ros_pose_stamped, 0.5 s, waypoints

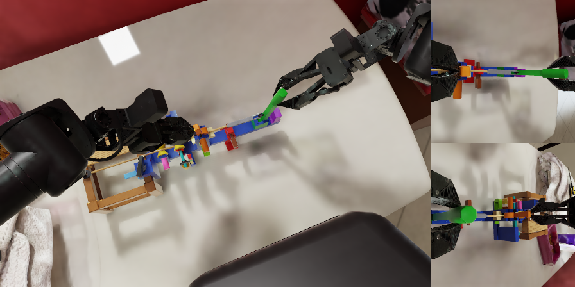R 391 -212 222, 0 80 -60, 100 0 0, 22. L 391 17 209, 0 -68 -73, -100 -1 1, 0. Camera 168 29 942, 23 -8 -97, -33 -94 0
right_pose: {position: {x: 0.3911, y: -0.2124, z: 0.2217}, orientation: {x: -0.632, y: -0.633, z: -0.317, w: 0.316}}
right_gripper: {position: 0.0219}
left_pose: {position: {x: 0.3909, y: 0.0170, z: 0.2094}, orientation: {x: 0.663, y: -0.654, z: 0.256, w: 0.260}}
left_gripper: {position: 0.0000}

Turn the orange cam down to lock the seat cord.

right_pose: {position: {x: 0.3911, y: -0.2124, z: 0.2218}, orientation: {x: -0.632, y: -0.634, z: -0.316, w: 0.316}}
right_gripper: {position: 0.0000}
left_pose: {position: {x: 0.3906, y: -0.0242, z: 0.2125}, orientation: {x: 0.682, y: -0.683, z: 0.184, w: 0.186}}
